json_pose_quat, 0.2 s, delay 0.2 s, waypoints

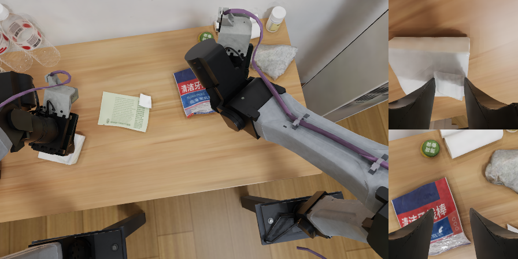R 376 -131 127, 79 -20 -58, -24 -97 1, 46. L 262 290 45, 14 -6 -99, -39 -92 0, 36. Camera 111 -19 707, 21 -3 -98, -16 -99 0
{"right": {"position": [0.376, -0.131, 0.127], "rotation": [0.061, 0.884, -0.106, 0.452], "gripper": 0.046}, "left": {"position": [0.262, 0.290, 0.045], "rotation": [0.017, 0.977, -0.198, 0.075], "gripper": 0.036}}

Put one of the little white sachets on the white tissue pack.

{"right": {"position": [0.376, -0.132, 0.127], "rotation": [0.061, 0.884, -0.109, 0.450], "gripper": 0.045}, "left": {"position": [0.270, 0.288, 0.047], "rotation": [0.014, 0.978, -0.193, 0.078], "gripper": 0.059}}
